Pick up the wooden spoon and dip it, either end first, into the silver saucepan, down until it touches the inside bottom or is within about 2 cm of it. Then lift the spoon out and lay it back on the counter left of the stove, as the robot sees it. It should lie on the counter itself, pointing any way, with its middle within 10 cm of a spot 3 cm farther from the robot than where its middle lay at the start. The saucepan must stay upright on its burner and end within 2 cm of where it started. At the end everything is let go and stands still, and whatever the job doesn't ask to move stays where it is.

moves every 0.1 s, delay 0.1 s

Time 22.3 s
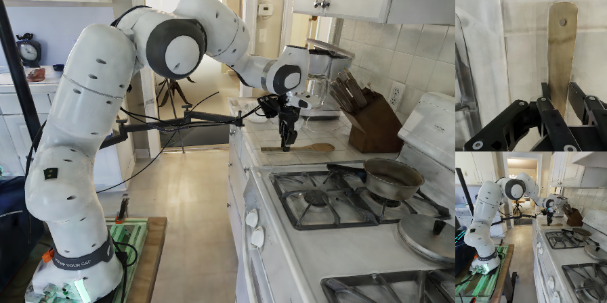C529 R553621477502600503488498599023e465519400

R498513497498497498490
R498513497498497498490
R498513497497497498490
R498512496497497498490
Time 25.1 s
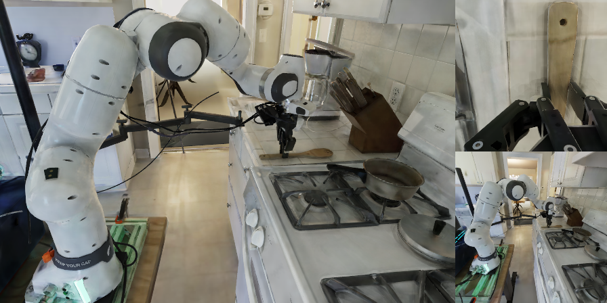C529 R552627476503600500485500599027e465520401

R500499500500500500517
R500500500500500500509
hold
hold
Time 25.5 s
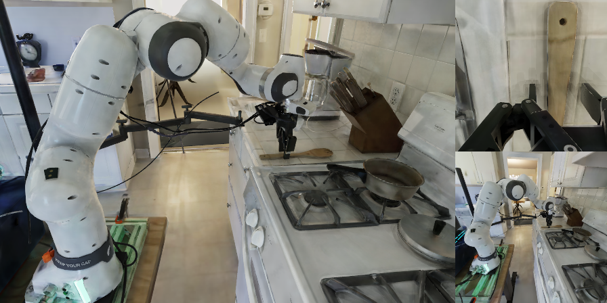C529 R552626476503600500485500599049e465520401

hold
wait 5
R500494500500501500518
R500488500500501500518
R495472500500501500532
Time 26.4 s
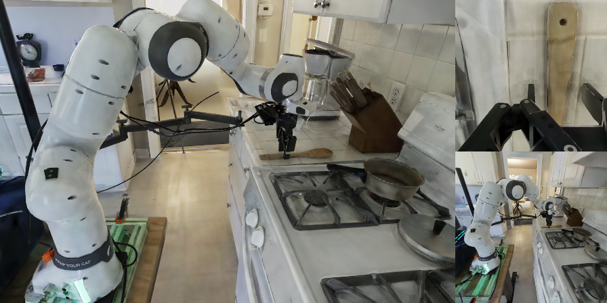C529 R552626476503600500485500599051e465520401

R490458499500501500524
R481447498500501501516
R473442497500501501508
R470451496
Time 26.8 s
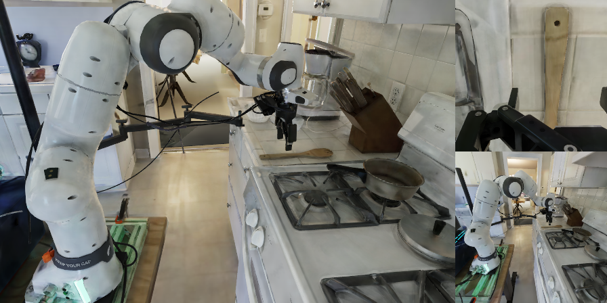C529 R551616476505600500485501599084e461516399

R470463495
R478480495
R485493496501502503500
R492500498501502503500
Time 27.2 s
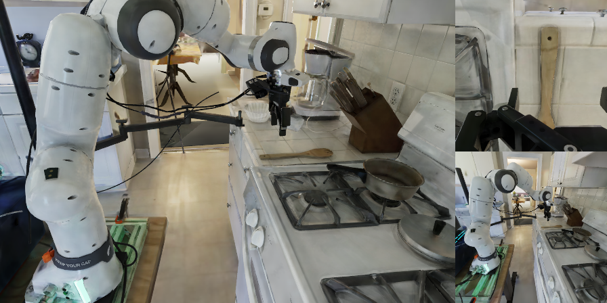C529 R544603475506600500484501599084e454511396

R495503499501502503500
R497502500501502503500
R498500501502502502500
hold
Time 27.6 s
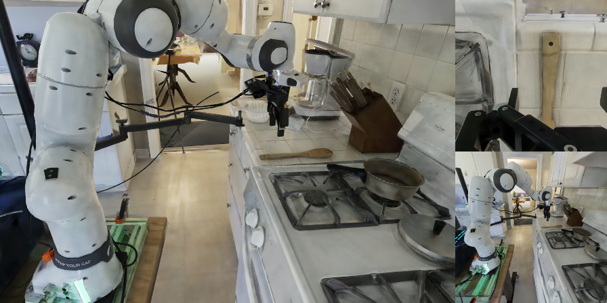C529 R543604474505600500485501599084e453510396

hold
hold
hold
hold
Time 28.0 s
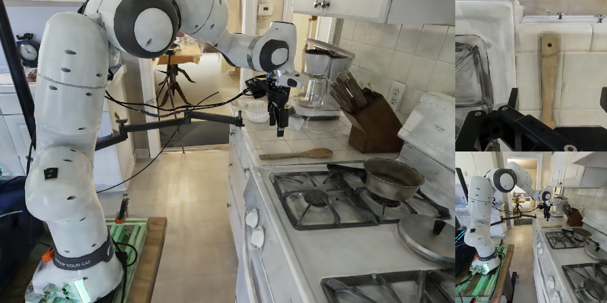C529 R543604474504600501486500599084e453510396

hold
hold
hold
hold
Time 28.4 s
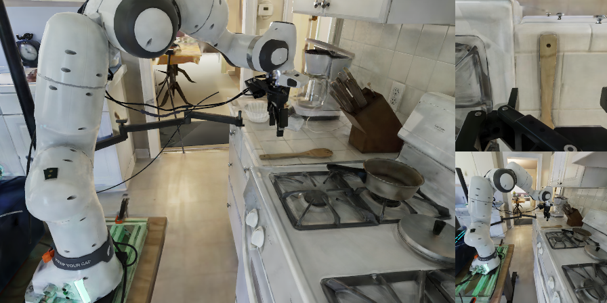C529 R543604475504600501486500599084e453510396

hold
hold
hold
hold
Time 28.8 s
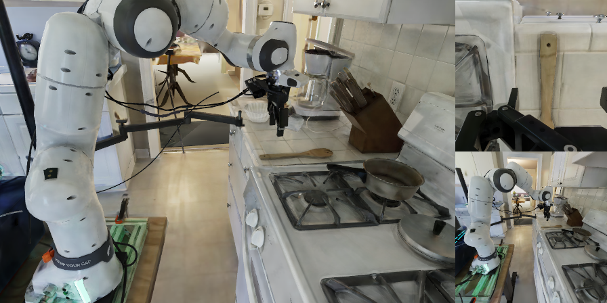C529 R543604475504600501486500599084e453510396

hold
hold
hold
hold
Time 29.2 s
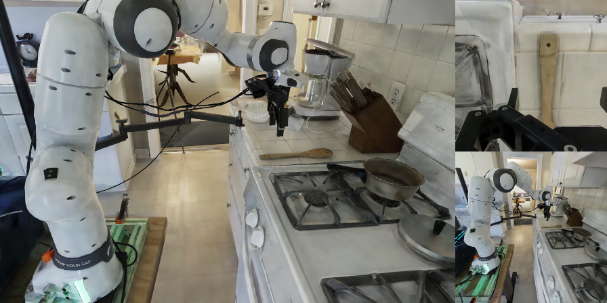C529 R543604475504600501486500599084e453510396

done
